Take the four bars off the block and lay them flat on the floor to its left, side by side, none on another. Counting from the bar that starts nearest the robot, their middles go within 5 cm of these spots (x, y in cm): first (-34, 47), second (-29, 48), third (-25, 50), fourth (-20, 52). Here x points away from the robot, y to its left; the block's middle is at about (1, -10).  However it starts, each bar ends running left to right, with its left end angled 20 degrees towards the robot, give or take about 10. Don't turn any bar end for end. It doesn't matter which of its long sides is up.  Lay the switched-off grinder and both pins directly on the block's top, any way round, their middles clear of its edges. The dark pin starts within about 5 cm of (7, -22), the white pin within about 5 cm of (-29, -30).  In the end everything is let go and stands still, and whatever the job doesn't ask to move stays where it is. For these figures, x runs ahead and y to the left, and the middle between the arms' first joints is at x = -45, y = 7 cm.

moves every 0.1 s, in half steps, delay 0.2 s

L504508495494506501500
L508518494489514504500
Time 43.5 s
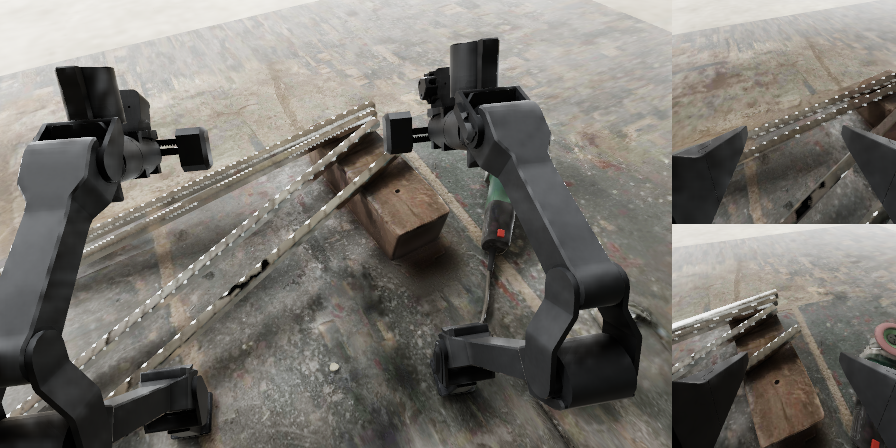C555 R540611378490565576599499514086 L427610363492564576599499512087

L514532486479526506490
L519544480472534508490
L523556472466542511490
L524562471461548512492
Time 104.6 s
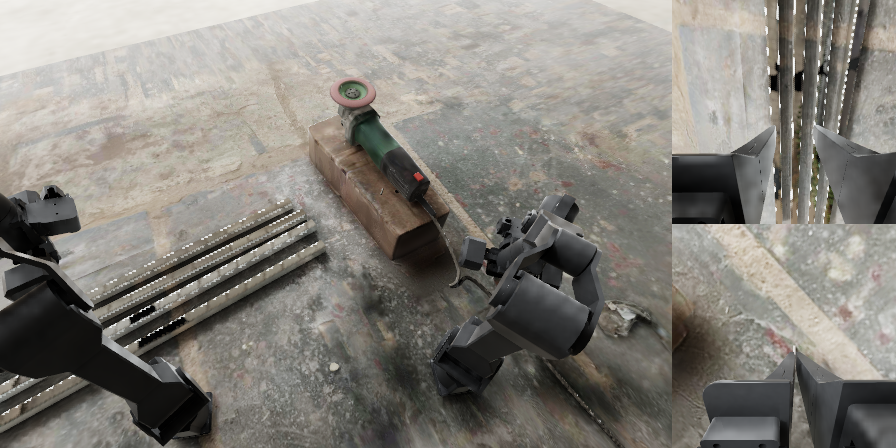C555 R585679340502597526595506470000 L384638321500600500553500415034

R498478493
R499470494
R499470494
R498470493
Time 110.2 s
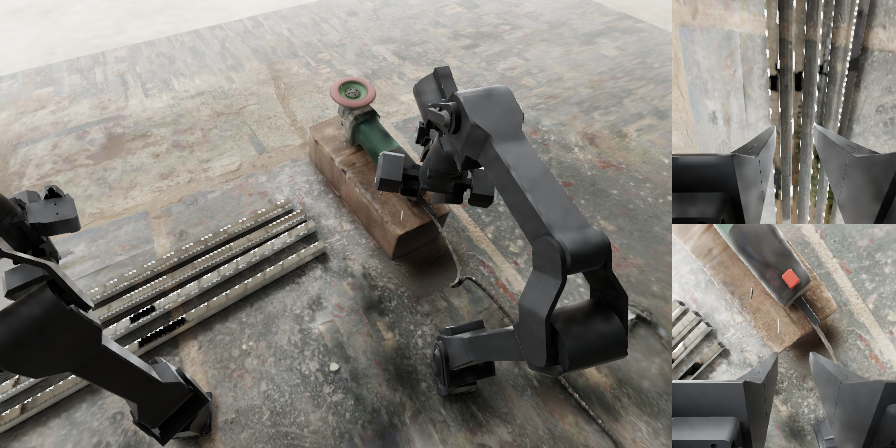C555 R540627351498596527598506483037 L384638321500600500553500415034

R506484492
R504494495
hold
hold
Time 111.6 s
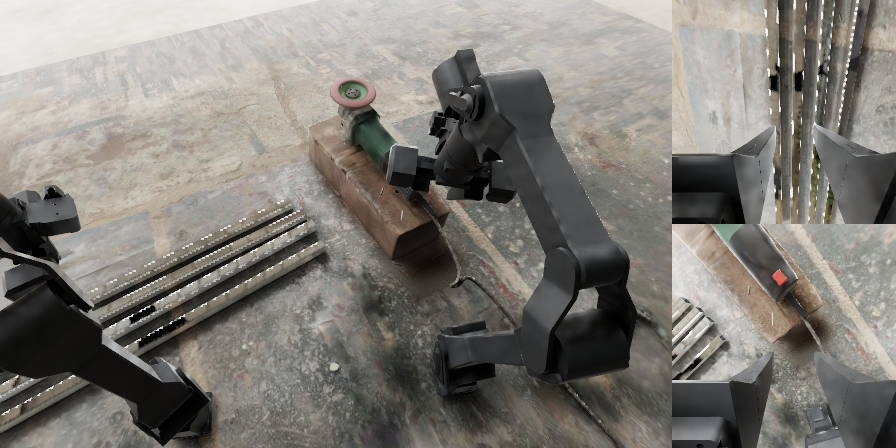C555 R542623349498596527598506483038 L384638321500600500553500415034

done
